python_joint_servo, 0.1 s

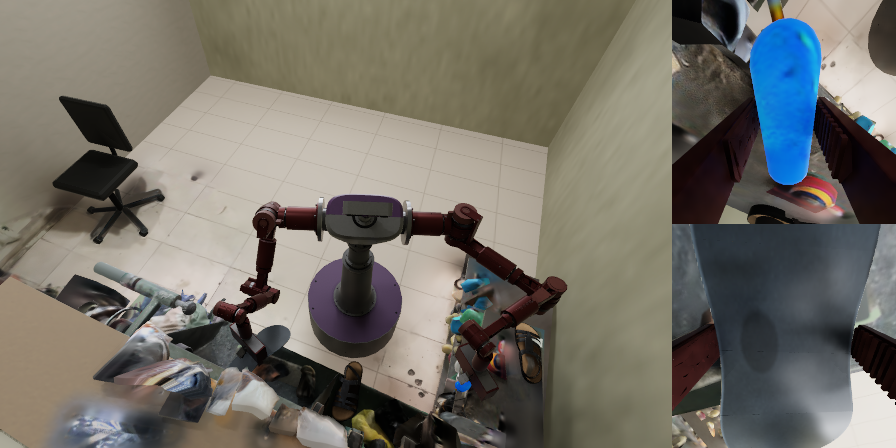R joints 152 -81 -76 -107 0 135 23, 518 -417 84, 11 -3 -99, -64 -77 -5, 88. L joints -32 44 0 -101 -87 96 12, 601 396 176, 5 10 -99, -92 -38 -8, 36. Base. Camera 963 -59 1516, -62 -3 -79, -5 100 0
right.servo_j([2.660, -1.407, -1.318, -1.863, -0.001, 2.357, 0.396])
right.gripper.move(0.088)
left.servo_j([-0.562, 0.773, -0.008, -1.765, -1.527, 1.667, 0.216])
left.gripper.move(0.036)
base.move(0.000, 0.000, 0.000)

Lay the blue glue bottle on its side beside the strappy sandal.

right.servo_j([2.669, -1.361, -1.369, -1.848, 0.088, 2.356, 0.226])
right.gripper.move(0.069)
left.servo_j([-0.559, 0.845, -0.008, -1.850, -1.510, 1.668, 0.063])
left.gripper.move(0.015)
